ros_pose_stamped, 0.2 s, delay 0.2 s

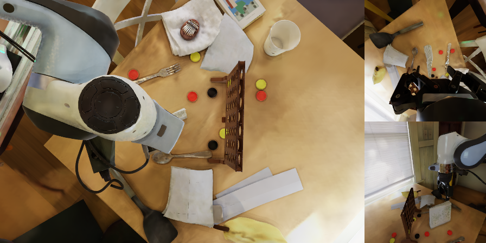R 538 73 244, 2 -1 -100, -69 72 -2, 88. Camera 626 81 921, -2 4 -100, 91 42 0
pose: {position: {x: 0.5379, y: 0.0726, z: 0.2438}, orientation: {x: -0.373, y: 0.928, z: -0.007, w: 0.005}}
gripper: {position: 0.0876}

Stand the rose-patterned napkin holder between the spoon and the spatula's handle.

pose: {position: {x: 0.5701, y: 0.0928, z: 0.2241}, orientation: {x: -0.398, y: 0.917, z: 0.001, w: -0.001}}
